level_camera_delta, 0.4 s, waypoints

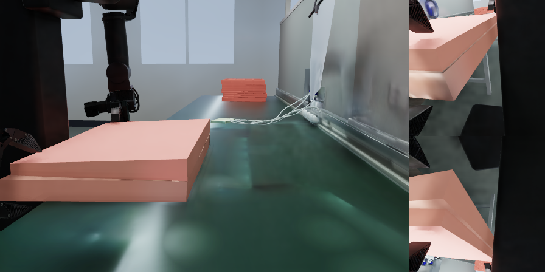R -323 209 658, 32 46 83, 4 -88 47, 102. L -274 210 1118, 15 46 -87, 5 88 47, 102. Camera 239, 0 18 98, 100 0 0

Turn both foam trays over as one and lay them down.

R503501523500500500501 L499501476500500500500
